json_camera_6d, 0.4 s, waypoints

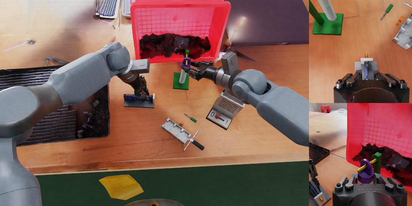R 132 -157 880, -56 -34 75, 77 -54 33, 37. L -30 -27 952, 33 42 84, -5 90 -43, 23. Camera 901, 1 -43 -90
{"right": {"position": [0.132, -0.157, 0.880], "rotation": [-0.294, -0.770, -0.566, 0.772, -0.540, 0.335], "gripper": 0.037}, "left": {"position": [-0.030, -0.027, 0.952], "rotation": [0.942, -0.098, -0.321, -0.053, 0.902, -0.429], "gripper": 0.023}}

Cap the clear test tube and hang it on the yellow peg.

{"right": {"position": [0.133, -0.159, 0.885], "rotation": [-0.299, -0.766, -0.569, 0.774, -0.543, 0.326], "gripper": 0.000}, "left": {"position": [-0.030, -0.028, 0.952], "rotation": [0.942, -0.100, -0.321, -0.051, 0.902, -0.429], "gripper": 0.022}}
